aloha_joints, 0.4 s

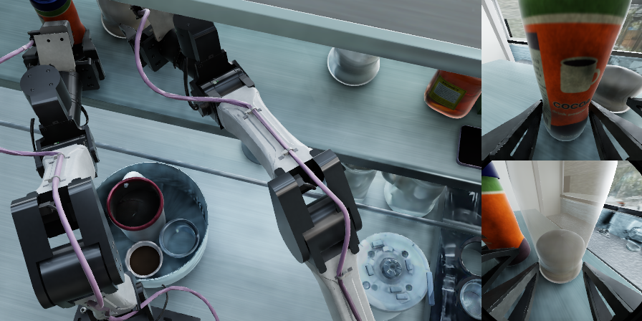R joints 44 135 113 8 -13 -5, 466 306 45, 52 82 -23, 85 -53 2, 62. L joints 33 87 39 40 13 1, 399 414 39, 93 33 -13, 34 -94 2, 65. Camera -106 -15 881, 39 10 -92, 24 -97 0
[0.576, 1.519, 0.688, 0.691, 0.235, 0.013, 0.72, 0.769, 2.351, 1.973, 0.141, -0.235, -0.079, 0.70]

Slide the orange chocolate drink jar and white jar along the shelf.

[0.590, 1.530, 0.719, 0.717, 0.242, 0.022, 0.94, 0.786, 2.385, 2.024, 0.081, -0.207, -0.056, 0.69]
